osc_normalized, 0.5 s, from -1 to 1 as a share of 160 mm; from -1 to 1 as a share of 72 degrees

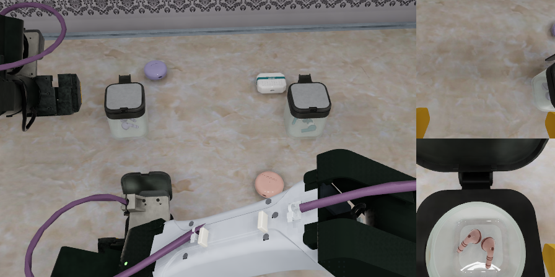R 187 74 57, 69 0 -72, 0 -100 1, 92. L 424 263 151, 70 1 -72, 2 -100 0, 93. Camera -120 5 703, 62 -3 -78, -5 -100 0

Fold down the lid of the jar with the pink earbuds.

[0.181, 0.054, 0.565, -0.009, 0.018, 0.048, -0.13, 0.000, 0.000, 0.000, 0.000, 0.000, 0.000, -0.99]
